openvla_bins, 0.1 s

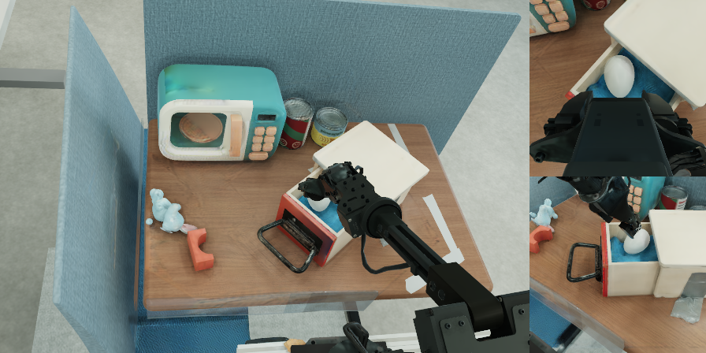R 97 24 811, -8 5 100, 99 15 7, 49. Camera 749, 14 -63 -76

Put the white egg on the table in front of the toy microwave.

128 128 128 128 128 128 219
